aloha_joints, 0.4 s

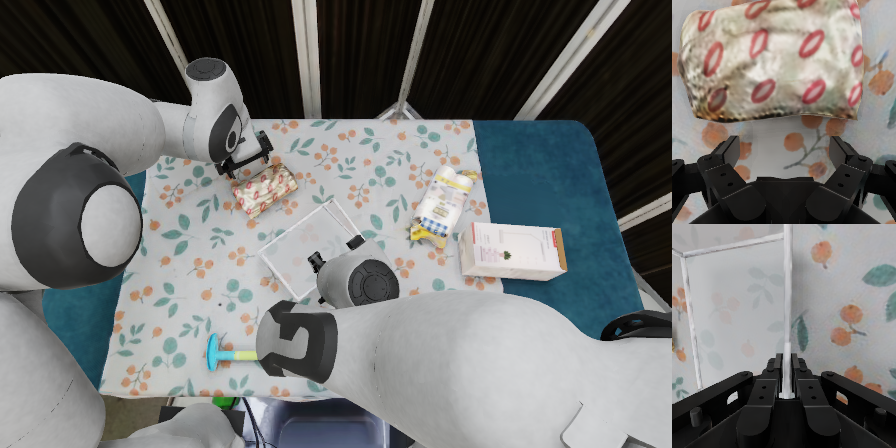R joints 4 7 46 -161 52 189 -3, 328 18 71, 24 23 -94, -68 -65 -33, 8. L joints 9 35 -11 -111 10 145 94, 618 235 23, -1 -1 -100, -56 83 0, 84. Camera 151 -12 834, 37 2 -93, 6 -100 1
[0.161, 0.616, -0.185, -1.930, 0.169, 2.525, 1.638, 0.98, 0.071, 0.128, 0.795, -2.805, 0.914, 3.294, -0.055, 0.09]

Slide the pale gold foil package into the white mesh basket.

[0.152, 0.641, -0.176, -1.927, 0.179, 2.550, 1.629, 0.99, 0.043, 0.259, 0.805, -2.777, 0.872, 3.402, -0.064, 0.00]
